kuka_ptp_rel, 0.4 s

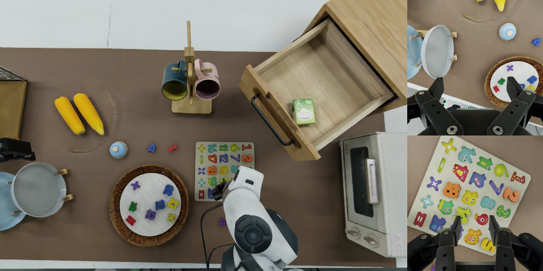R joints 9 -5 24 -139 -9 144 17, 444 -108 100, 24 0 -97, 40 -91 10, 44. L joints 1 -5 -2 -94 1 82 -19, 489 418 355, -10 1 -100, 35 -94 -4, 87. Camera 481 -15 859, 15 0 -99, 1 -100 0

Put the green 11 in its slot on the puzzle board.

R: PTP_REL {A1 5.16, A2 11.24, A3 4.07, A4 12.33, A5 -0.94, A6 -7.53, A7 -25.00}
L: GRIP(87.6)
